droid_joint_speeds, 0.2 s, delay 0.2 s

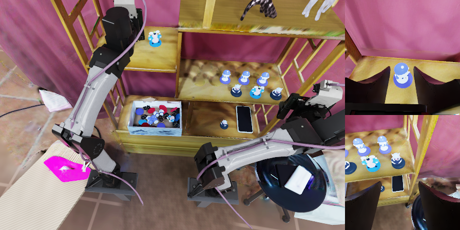R joints -73 66 83 -46 -63 -25, 212 -433 385, 97 -12 -21, -13 -99 -1, 71. L joints -20 90 114 -25 -26 0, 440 145 503, 100 10 -1, 10 -100 -1, 46. Camera -196 -47 900, 54 3 -84, 8 -100 1

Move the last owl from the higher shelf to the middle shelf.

[0.00, 0.00, 0.00, 0.00, 0.00, 0.00, 0.18, 0.03, 0.04, -0.04, 0.09, 0.02, 0.01, 0.47]
